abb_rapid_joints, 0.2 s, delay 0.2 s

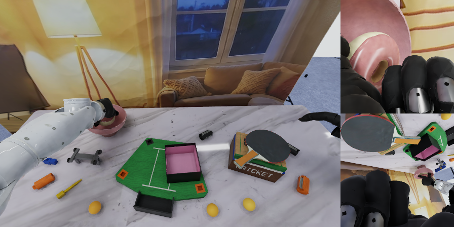R joints -111 -17 111 -84 3 -54 34, 403 -414 278, -9 49 -87, -98 -17 0, 94, tips -97 -72 184, -93 -206 198, -50 -116 104, -25 -109 113, -14 -106 107. L joints 34 -65 -29 -38 110 -21 -4, 699 328 108, 32 56 -76, 87 -49 0, 70, tips -41 90 215, -28 177 219, -23 116 122, -2 110 119, 11 106 111. Camera 164 -9 619, 72 1 -69, 0 -100 -2
T_ROB_R: MoveAbsJ [-110.6,-16.6,110.8,-84.1,2.6,-54.3,34.3], vmax, fine, tool0;
T_ROB_R: g_MoveTo 94.0;
T_ROB_R: Set_thumb [-97.0,-72.4,184.2];
T_ROB_R: Set_index [-93.3,-205.5,198.4];
T_ROB_R: Set_middle [-49.9,-116.0,103.8];
T_ROB_R: Set_ring [-25.5,-108.8,112.8];
T_ROB_R: Set_little [-14.1,-106.5,107.4];
T_ROB_L: MoveAbsJ [34.2,-65.2,-28.9,-37.8,109.9,-21.3,-3.6], vmax, fine, tool0;
T_ROB_L: g_MoveTo 69.8;
T_ROB_L: Set_thumb [-40.5,89.7,214.8];
T_ROB_L: Set_index [-27.7,177.2,218.7];
T_ROB_L: Set_middle [-23.3,116.4,121.8];
T_ROB_L: Set_ring [-2.5,109.5,119.3];
T_ROB_L: Set_little [11.2,106.1,111.4];

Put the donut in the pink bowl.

T_ROB_L: MoveAbsJ [34.1,-67.7,-28.1,-33.0,110.7,-19.4,-1.5], vmax, fine, tool0;
T_ROB_L: g_MoveTo 27.3;
